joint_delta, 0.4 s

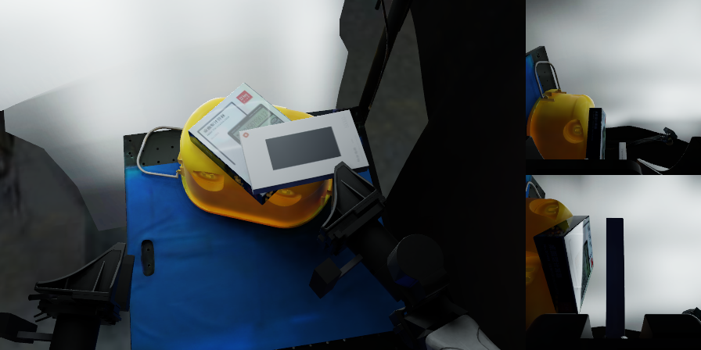R joints 19 92 46 45 -12 -90, 470 -103 237, 86 50 -2, 2 0 100, 11. L joints 14 75 28 45 26 -88, 387 226 218, 98 -22 -3, 3 -2 100, 53. Camera 170 59 929, 40 -6 -91, -14 -99 0

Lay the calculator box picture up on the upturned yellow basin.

R502548521522499500489 L500500498497500501500
